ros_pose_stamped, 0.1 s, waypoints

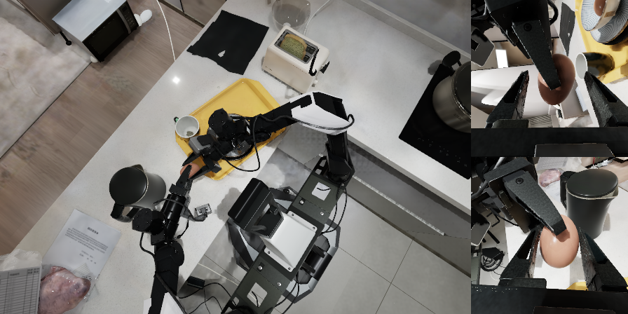R 383 21 230, 31 91 -27, 91 -36 -20, 44. L 380 26 227, 29 -94 -17, -4 17 -98, 67. Camera 207 29 911, 13 -18 -98, -80 -59 0
right_pose: {position: {x: 0.3832, y: 0.0211, z: 0.2299}, orientation: {x: -0.693, y: -0.396, z: -0.450, w: 0.401}}
right_gripper: {position: 0.0439}
left_pose: {position: {x: 0.3797, y: 0.0258, z: 0.2274}, orientation: {x: -0.111, y: 0.758, z: -0.636, w: 0.098}}
left_gripper: {position: 0.0669}

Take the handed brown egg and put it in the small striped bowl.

right_pose: {position: {x: 0.3832, y: 0.0211, z: 0.2299}, orientation: {x: -0.693, y: -0.396, z: -0.452, w: 0.398}}
right_gripper: {position: 0.0373}
left_pose: {position: {x: 0.3754, y: 0.0372, z: 0.2285}, orientation: {x: -0.114, y: 0.759, z: -0.634, w: 0.096}}
left_gripper: {position: 0.0681}
